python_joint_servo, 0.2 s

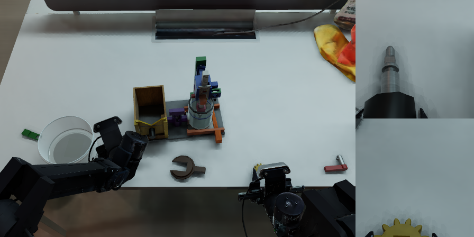R joints 17 108 9 80 8 3, 338 -216 11, 92 17 -37, 18 -98 0, 39. L joints -30 106 49 7 -41 -44, 403 206 21, 72 34 -61, 47 -88 7, 33. Camera -4 -5 852, 51 4 -86, 6 -100 0
right.servo_j([0.292, 1.881, 0.154, 1.390, 0.131, 0.053])
right.gripper.move(0.039)
left.servo_j([-0.516, 1.853, 0.849, 0.118, -0.715, -0.772])
left.gripper.move(0.033)

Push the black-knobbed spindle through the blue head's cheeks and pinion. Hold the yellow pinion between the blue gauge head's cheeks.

right.servo_j([0.289, 1.820, 0.158, 1.325, 0.129, 0.052])
right.gripper.move(0.000)
left.servo_j([-0.533, 1.813, 0.847, 0.068, -0.726, -0.790])
left.gripper.move(0.000)
